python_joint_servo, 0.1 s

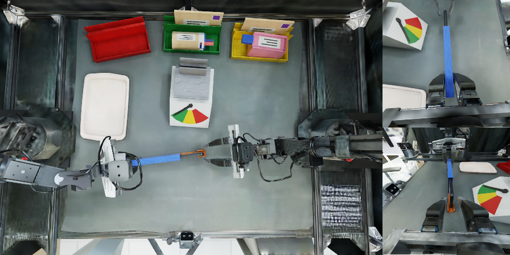R joints 6 10 61 0 -52 1, -42 -56 69, -11 94 -34, 99 11 0, 26. L joints -26 -12 58 69 22 -95, -70 149 60, 7 -64 -76, -99 -12 1, 17. Camera -10 -1 705, 7 -2 -100, 0 -100 2
right.servo_j([0.109, 0.178, 1.060, -0.005, -0.909, 0.017])
right.gripper.move(0.026)
left.servo_j([-0.446, -0.201, 1.011, 1.205, 0.379, -1.656])
left.gripper.move(0.017)

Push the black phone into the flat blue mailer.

right.servo_j([0.118, 0.207, 1.142, 0.006, -1.002, 0.005])
right.gripper.move(0.022)
left.gripper.move(0.000)
